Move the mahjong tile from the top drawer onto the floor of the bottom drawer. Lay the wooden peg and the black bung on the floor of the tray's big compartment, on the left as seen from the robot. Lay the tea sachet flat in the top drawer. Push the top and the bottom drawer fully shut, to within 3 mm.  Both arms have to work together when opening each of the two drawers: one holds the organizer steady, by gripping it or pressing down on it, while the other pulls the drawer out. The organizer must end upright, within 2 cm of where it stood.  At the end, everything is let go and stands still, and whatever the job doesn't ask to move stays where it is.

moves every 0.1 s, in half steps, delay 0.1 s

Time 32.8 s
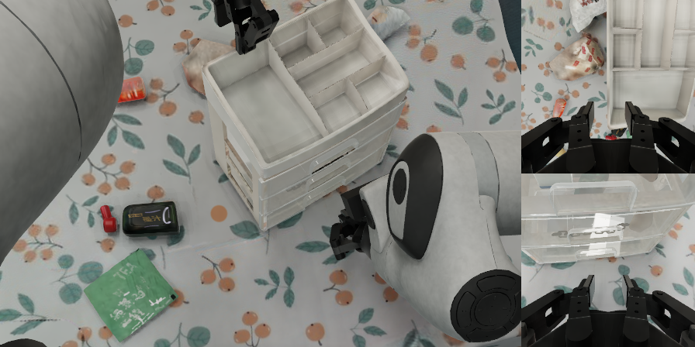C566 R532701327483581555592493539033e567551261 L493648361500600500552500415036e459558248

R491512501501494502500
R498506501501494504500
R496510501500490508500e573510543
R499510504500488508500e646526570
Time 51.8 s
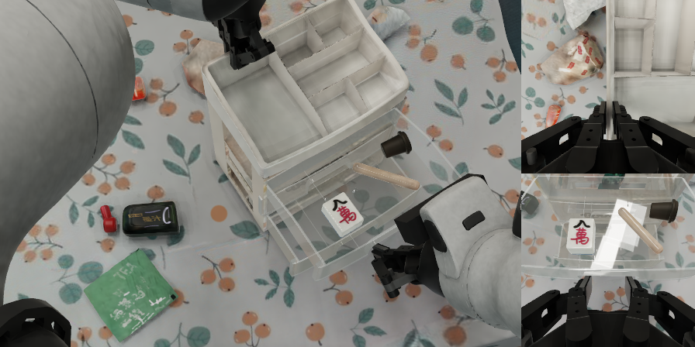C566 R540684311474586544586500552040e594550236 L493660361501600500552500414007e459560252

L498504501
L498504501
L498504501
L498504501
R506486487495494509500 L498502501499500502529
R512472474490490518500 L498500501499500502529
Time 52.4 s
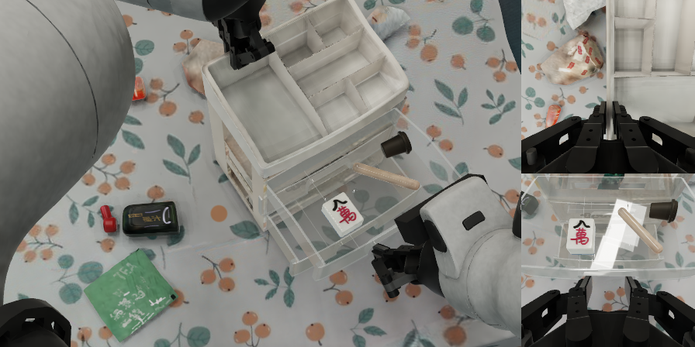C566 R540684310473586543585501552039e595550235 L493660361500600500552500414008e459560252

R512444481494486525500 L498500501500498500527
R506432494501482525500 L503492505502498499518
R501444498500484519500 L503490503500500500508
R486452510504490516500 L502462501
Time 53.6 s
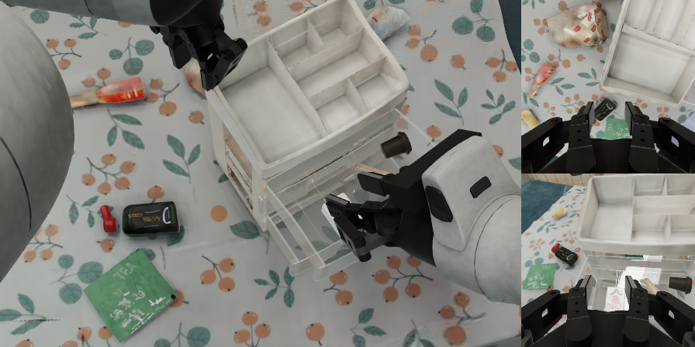C566 R523663319451568554580510559039e613557233 L481650348501600497577497436036e458553237

R472508529492532498500 L458500452499466498500
R491508522487534496500 L463504451499464498500
R501508517486534498500 L463506451501464498500
R510512509482532499500e464490487 L463512451498466499464
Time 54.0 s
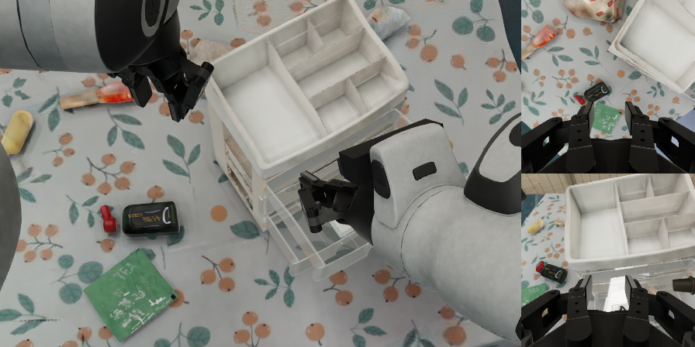C566 R518664325465572560592512538039e602552236 L472651338503600495591495459036e458550228

R511514505482532499500e489498495 L463516451498466499464
R516516503478530495500 L466522454499466498468
R513516500475526494500 L468524455501466498478
R515514500469518491500 L470528453501468498488
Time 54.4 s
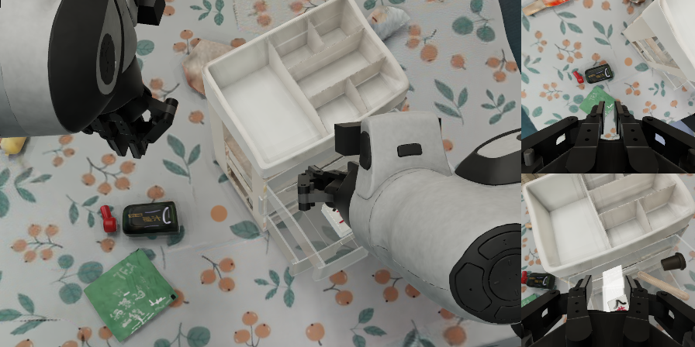C566 R521667326480581555598515514039e599551235 L464655328505600494598494484007e458549220

R513514498466510488500e546512533 L472530456500470500500
R507510490466494488500e560518543 L473534458498470499500
R505506491469482486500 L473536458498468499500
R504502493474476488500 L475536459501468498500
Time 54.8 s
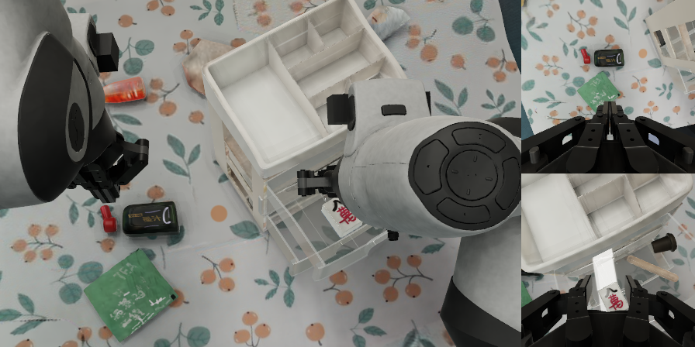C566 R523670325489593536599508509039e605553240 L457663318507600494600494507001e458548214

R500502492477474487500 L475536459501470498499
R497500489478472489500 L475536459501470498499
R500498492478470489500e522512536 L474536461500470500499
R500498492480470492500e518512537 L473536458500470500499
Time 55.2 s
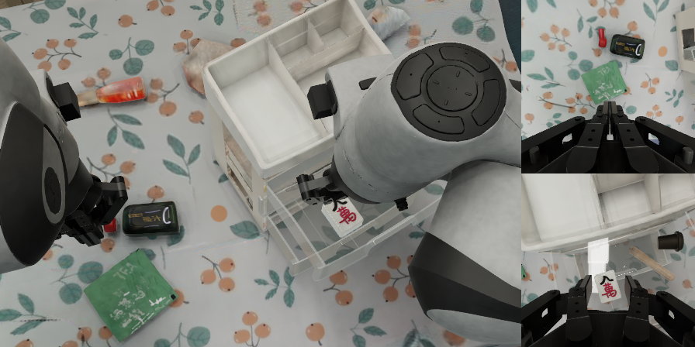C566 R524671322493598518596501528039e609555246 L451671309509599494595493530001e458548210

R500498492480472492500 L475534459498472499499
R497498495489482495500 L486518479501484498499
R497498497491486495500 L488514486500486500499
R499500496491484495500 L488514484500482500499
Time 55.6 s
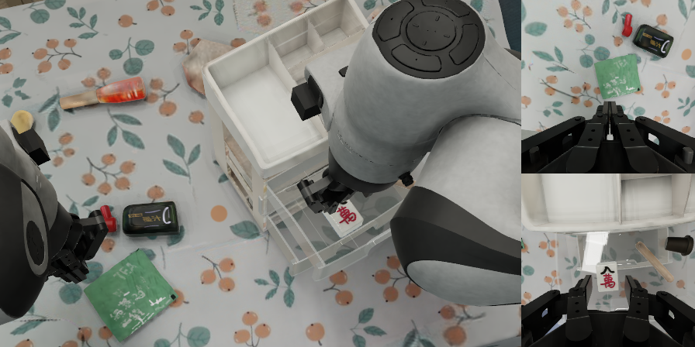C566 R524671320497600506590500544039e611557252 L447678301511599495589493546001e459548208

R501498498489486495500 L484520476500482500499
R497496503493490496500 L490514486502488499499
R498500501497496497500 L494508492500490500499
L494506492500490500499
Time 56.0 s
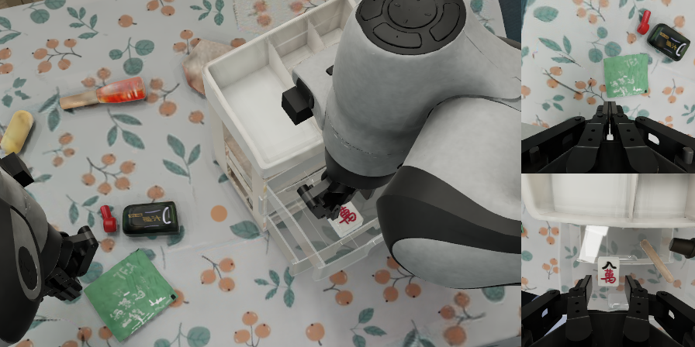C566 R524671319500600500586500552039e610557254 L445682297511599495583493555001e459548208

L492508491500492500499
L492506493502494501499
L493504496502494501499
L495504494500492500499
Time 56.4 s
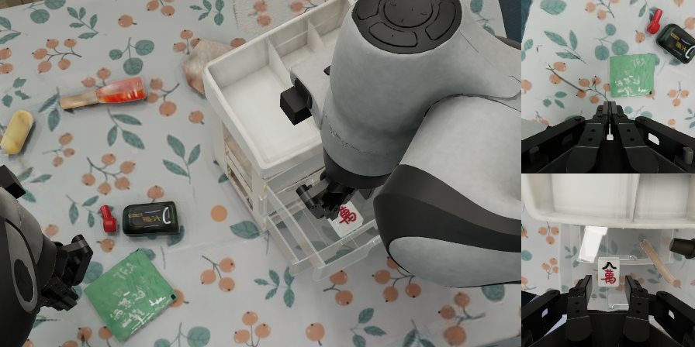C566 R524671319500600500586500552039e610557254 L443684295511599495580493559001e459548208

L495504494501492498499
hold
Re507504504 L497498503
Re507504504 L501498504
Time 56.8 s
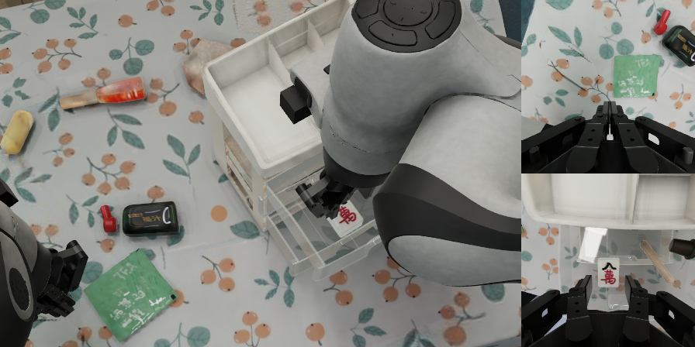C566 R524671319500600500586500552039e610557254 L442685293512599496578493562001e458548208

L501496504
L501496504
L501498504
hold
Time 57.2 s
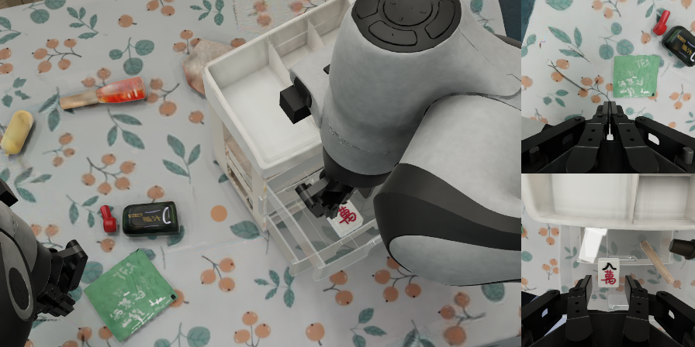C566 R524671319500600500586500552039e610557255 L442685294512599496578493562001e458548208

hold
hold
hold
R500518500
R500532500
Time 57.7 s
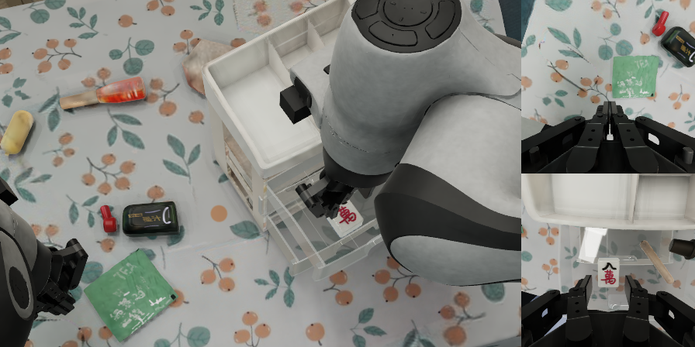C566 R524671319500600500586500552039e610557255 L442685294512599496578493562001e458548208

R498532499
R498524501
R499518502
R499522502
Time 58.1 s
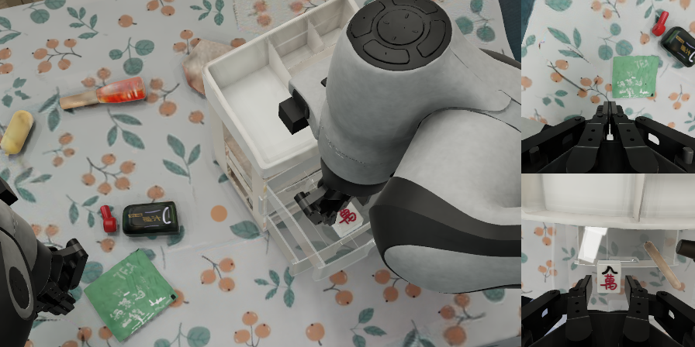C566 R524676319500600500586500552039e607556257 L442685294512599496578493562001e458548208

R498516499
R498512499
R500514500
R500518500
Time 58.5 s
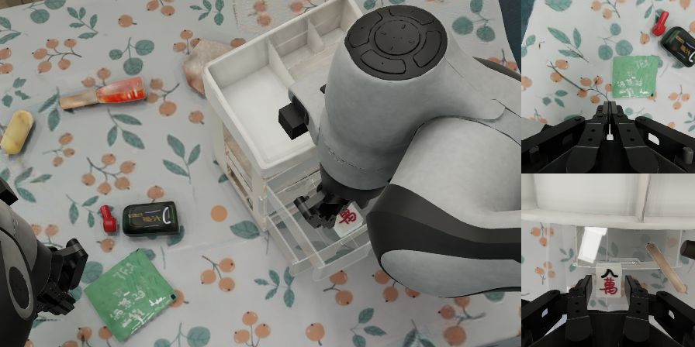C566 R524679319500600500586500551039e604555258 L442685294512599496578493562001e458548208

R499518502e490498512
R499510502e498502508
R499504502499498502460
R498500501501498502460
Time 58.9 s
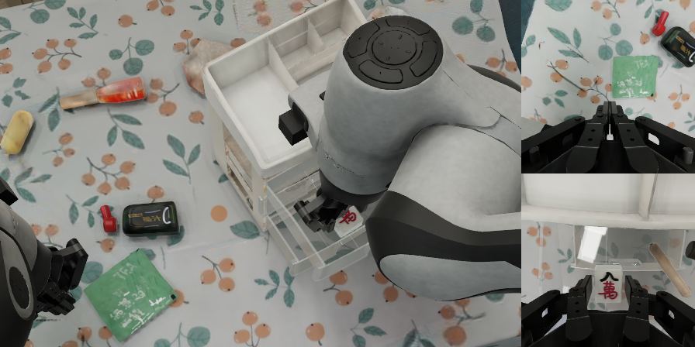C566 R524682319500600500585500552038e603555260 L442685294512599496578493562001e458548208

R500500500500500500464
R500502500500500500470
R500502500500500500470
R500502500500500500470
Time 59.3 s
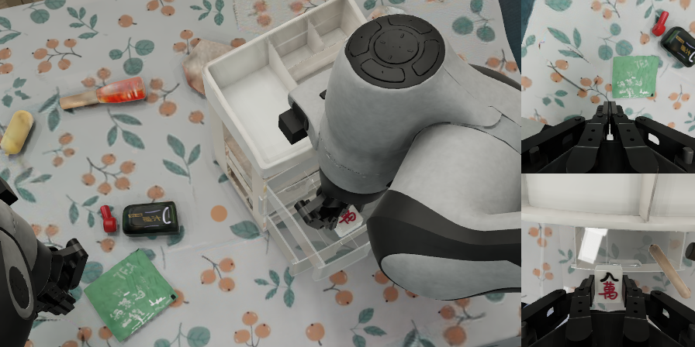C566 R524682319500600500585500552030e604555259 L442685294512599496578493562001e458548208

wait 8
R501474498
R501446498
R505414504500504500490
R510406507500508500490
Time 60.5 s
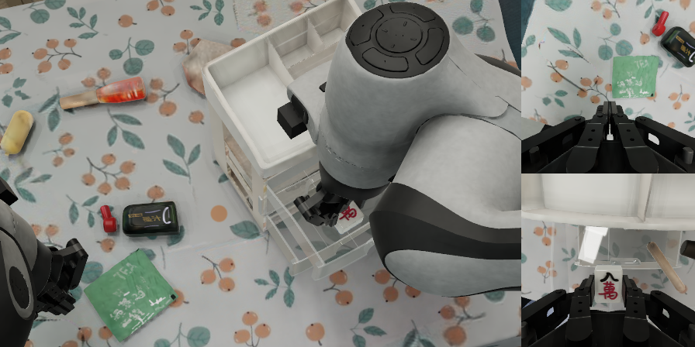C566 R524675319500600500585500552030e608556257 L442685294512599496578493562001e458548208

R521436513500520500490
R531468520500534500490
R540494527501538498490
R536494526500536500490
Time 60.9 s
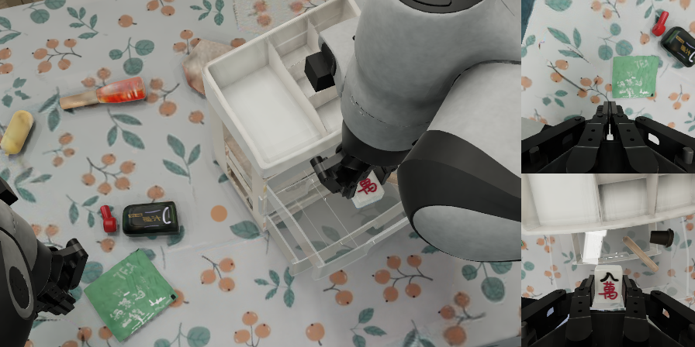C566 R529665323500600500593501536030e616559252 L442685294512599496578493562001e458548208

R532494526500536500490e505502491
R535496528500538500490
R537498528501538498490
R537496528502536499490
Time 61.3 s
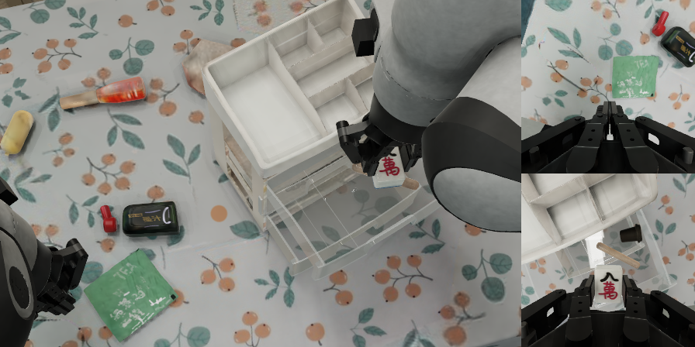C566 R536664328499600499600501508030e616559249 L442685294512599496578493562001e458548208

R535496528502536499490
R535496528502538501490
R535498528500538500490
R533498529500538500490
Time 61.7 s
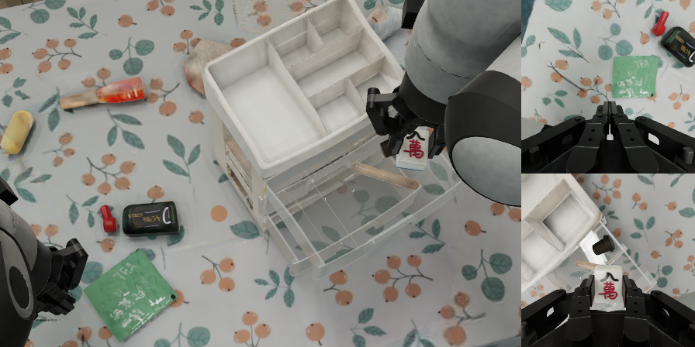C566 R544664333500600500598500480030e614558247 L442685294512599496578493562001e458548208

R534498527500536500490
R535496528502536501490
R537496528502538501490
R535496528500538500490
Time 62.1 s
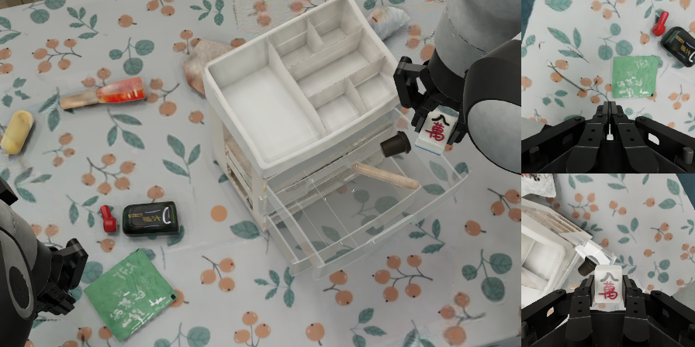C566 R552664339500600500589500454030e611556246 L442685294512599496578493562001e458548208

R533498529500536500490
R533498529500536500490
R535502528500538500490
R535506528500538500490e491496510
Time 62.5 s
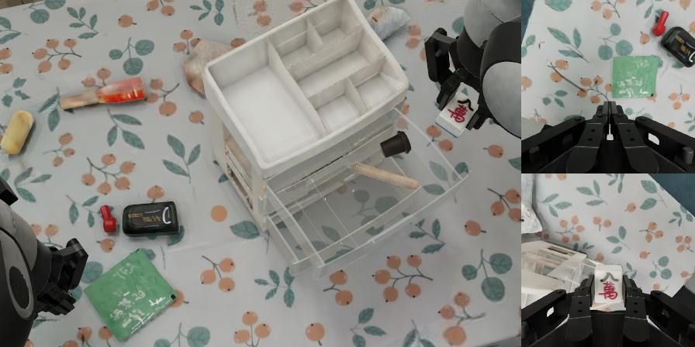C566 R559665344500600500572500431030e608555246 L442685294512599496578493562001e458548208

R532522526502534501490e481494519
R528538523502530501490
R516556515500520500490
R503566509500508500490
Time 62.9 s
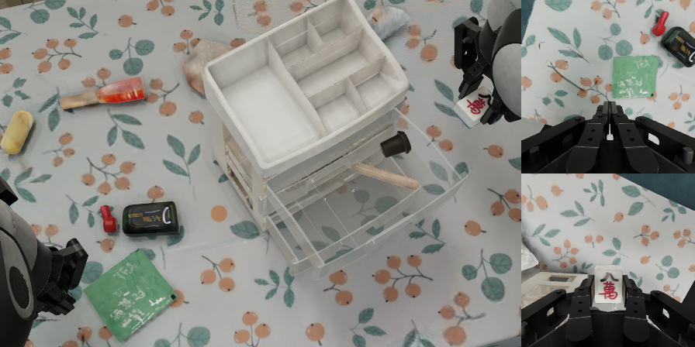C566 R566671349500600500554500416030e602553250 L442685294512599496578493562001e458548208

R496568505
R501568504
R499566504
R497554503e449502543
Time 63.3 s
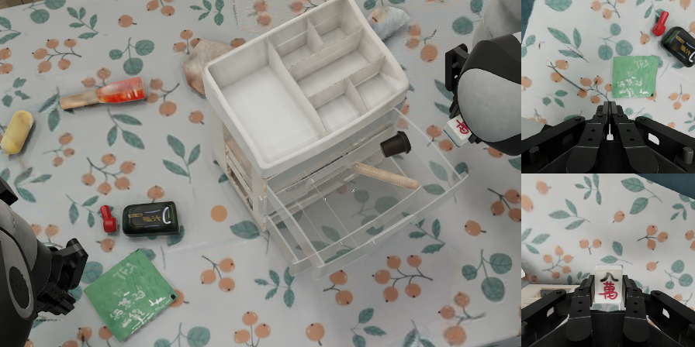C566 R567685349500600500552500415030e591551259 L442685294512599496578493562001e458548208

R497540503e502510536
R496552499
R504568501
R499568502
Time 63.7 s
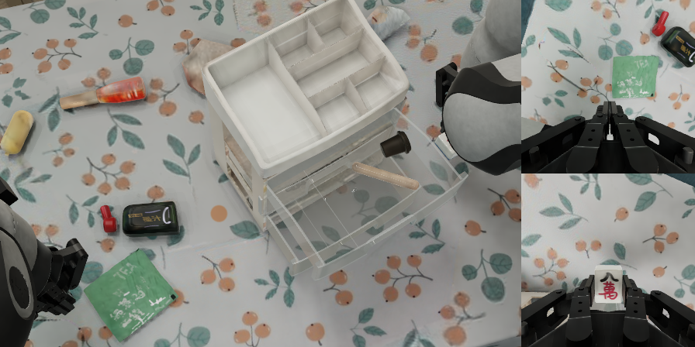C566 R566695349499600500552500415030e589554267 L442685294512599496578493562001e458548208

R499554504
R503538505
R499534504
R499530502
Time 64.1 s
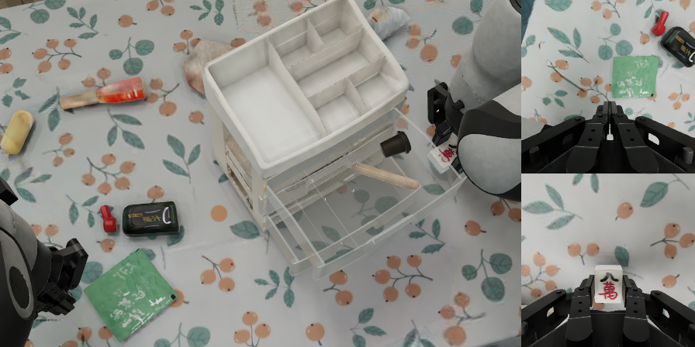C566 R566706350499600500552500415030e597559277 L442685294512599496578493562001e458548208

R498526501
R498522501
R499516502e516514515
R500516500e517514514
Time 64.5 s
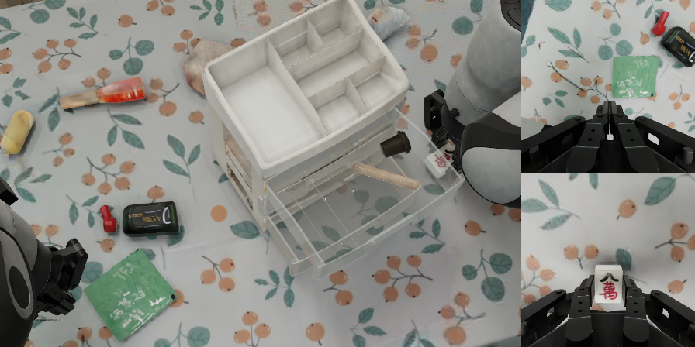C566 R566710350499600500552501415030e599562281 L442685294512599496578493562001e458548208

R500516500
R500518500
R498514501
R498508499
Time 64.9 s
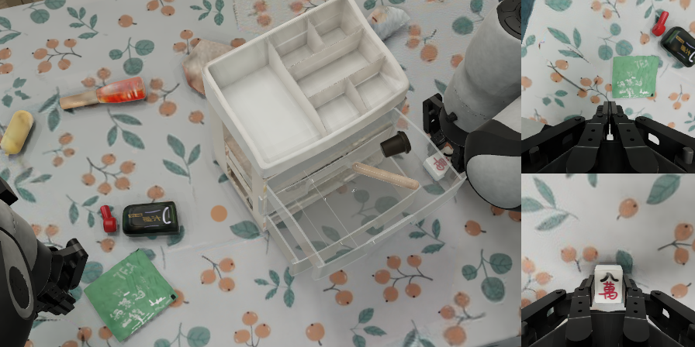C566 R567713350499600500552500415030e601564283 L442685294512599496578493562001e458548208

hold
R498502499500500500514
R498502499500500500510
R498502499500500500510
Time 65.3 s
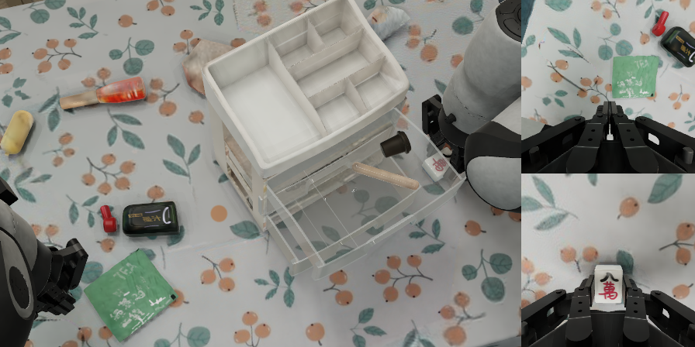C566 R566713350499600500552501415034e601565283 L442685294512599496578493562001e458548208

hold
hold
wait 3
R500468500
R500438500
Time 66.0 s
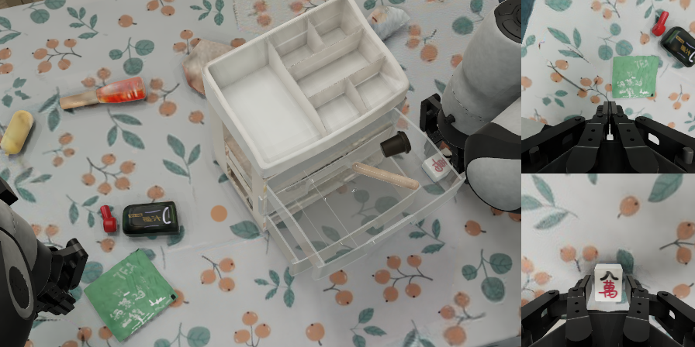C566 R566713350499600500552501415040e600564282 L442685294512599496578493562001e458548208

R502406494501500498492
R495402488500502500492
R491418489501502504495e452456418
R496444486e473474439
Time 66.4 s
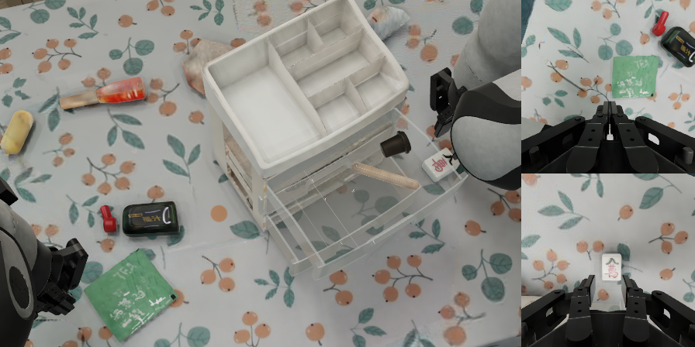C566 R565695350499600502551502414032e593555269 L442685294512599496578493562001e458548208

R494454486501500504500
R496454486501500502500
R487430488503502505500e576504436
R488410486505504506500
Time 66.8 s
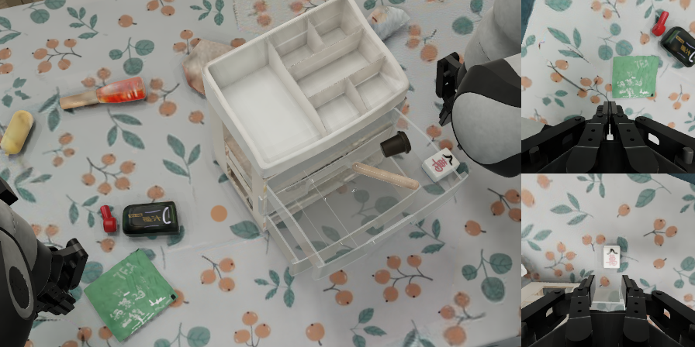C566 R564685349497600504550505414032e594552257 L442685294512599496578493562001e458548208

R486402479508504509500
R479410473508506509500
R461438463511508512500
R460458460517508514500
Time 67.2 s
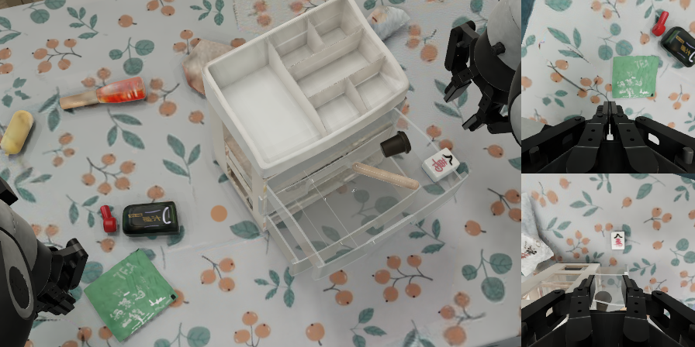C566 R559665346489599511546514412032e612557241 L442685294512599496578493562001e458548208

R453488454520510517500
R453500454519510519500
R471506470512506510500e518516468
R477510480510506507500e510510482
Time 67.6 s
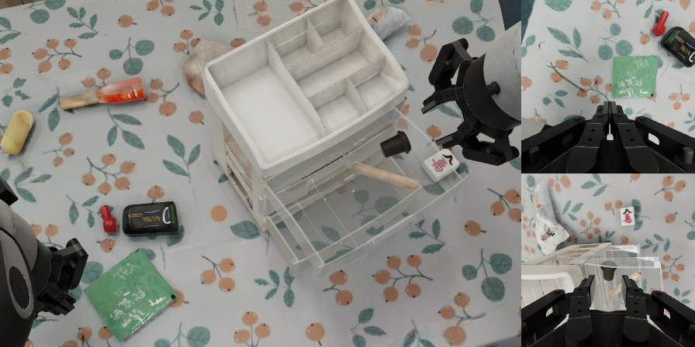C566 R550661338479595524537531412032e619561229 L442685294512599496578493562001e458548208

R475512486512506510500
R469516478512506510500
R484514483506504506500
R496512501
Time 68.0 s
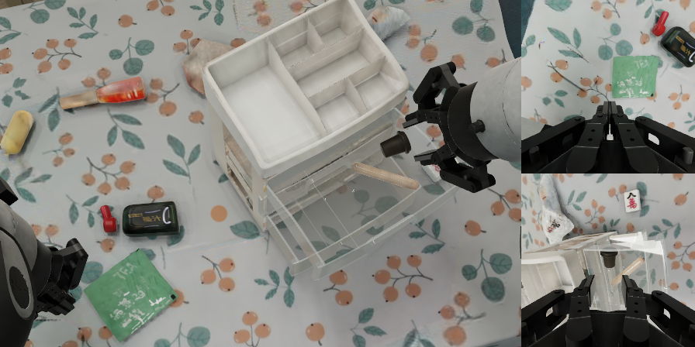C566 R545663334474591532531540414032e619562226 L442685294512599496578493562001e458548208

R496518505
R496520505
R494516505
R498516506
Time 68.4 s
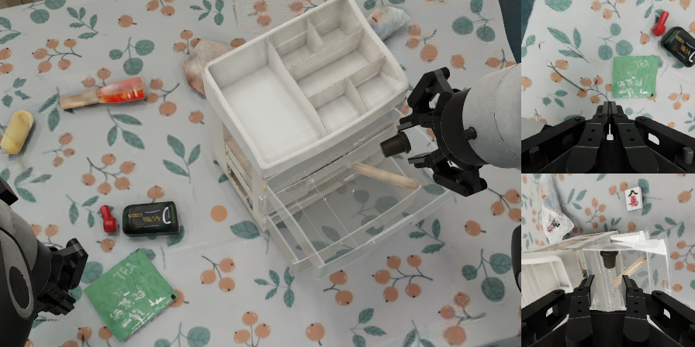C566 R544666335473591533531540414032e617560229 L442685294512599496578493562001e458548208

R497518503502502501500e497494522
R497516503e500496521
R498510499
R502504501
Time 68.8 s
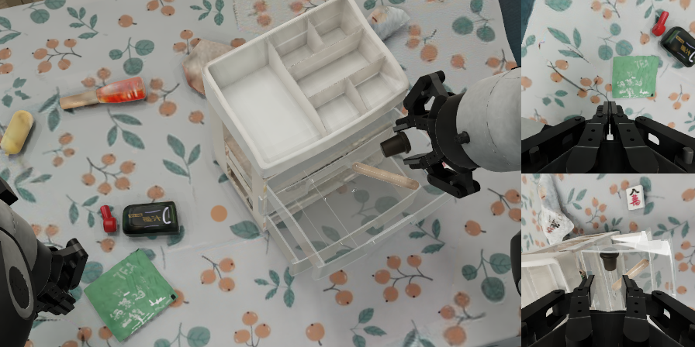C566 R543668336473590534530542414032e616559232 L442685294512599496578493562001e458548208

hold
hold
hold
hold
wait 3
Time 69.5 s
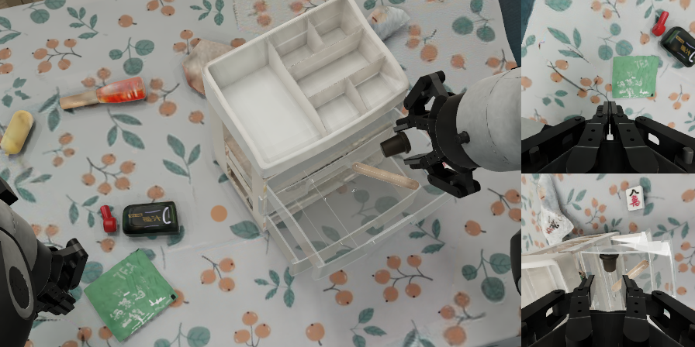C566 R543669336473590534530541414032e616559233 L442685294512599496578493562001e458548208

hold
R496518507498500499500
R493534515496500499500
R493528517
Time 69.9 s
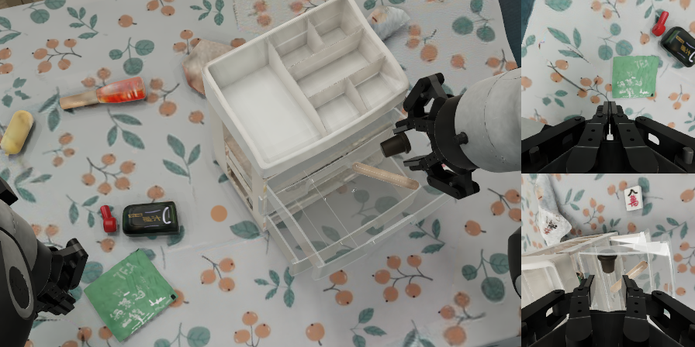C566 R543671336474591533530540413032e614558235 L442685294512599496578493562001e458548208

R493518515
R497516510
R498518506
R495516509
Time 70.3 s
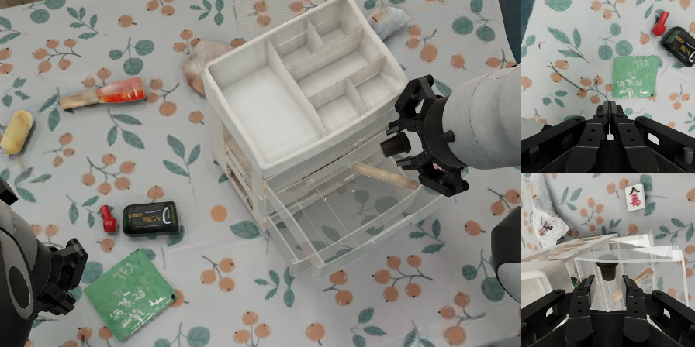C566 R542676339474591532530539413032e608554243 L442685294512599496578493562001e458548208

R497512510e495500524
R498514508e492498527
R496508505
R498508506
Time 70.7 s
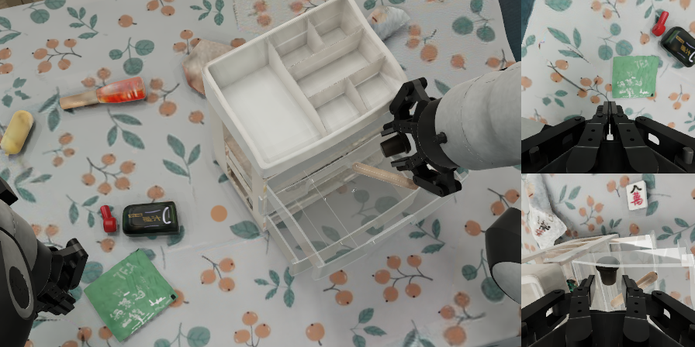C566 R542678340474591532531539413032e605554248 L442685294512599496578493562001e458548208

R498510506
R498514508
R498510508
R499506504500500500468
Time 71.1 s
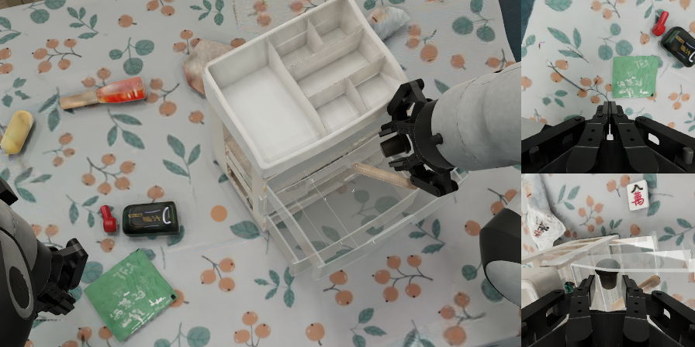C566 R541681341474591532530539413032e602553251 L442685294512599496578493562001e458548208

R499500502500500500468
R500500500500500500472
R500500500500500500474
R500500500500500500474
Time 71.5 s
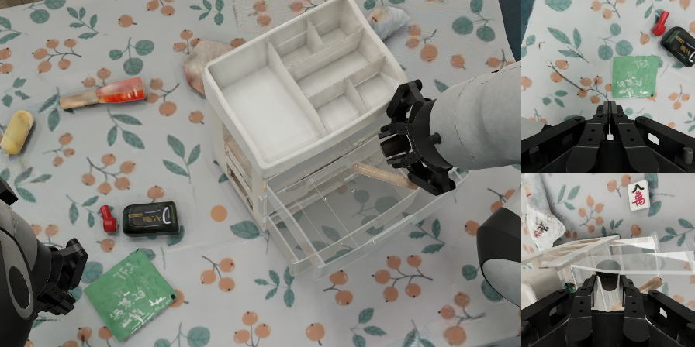C566 R541681341474591532530539413026e602553250 L442685294512599496578493562001e458548208

R500500500500500500474
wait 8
R502478492
R507454483
R509422484
R508412488
R492408493496502499490
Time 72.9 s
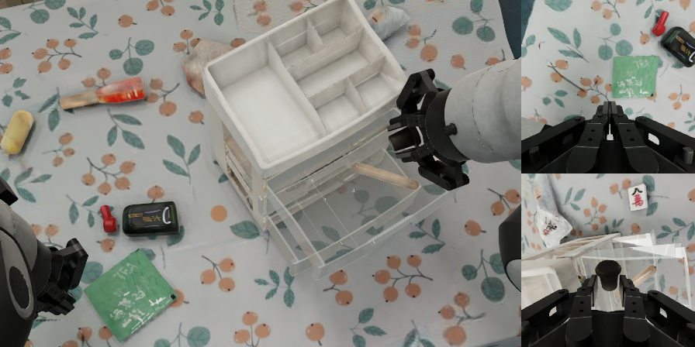C566 R542670339474591533530540413026e614558240 L442685294512599496578493562001e458548208

R484410497494506498490e557542463
R466430500489512495490e522514505
R450452499485516495490
R435476501481516494490
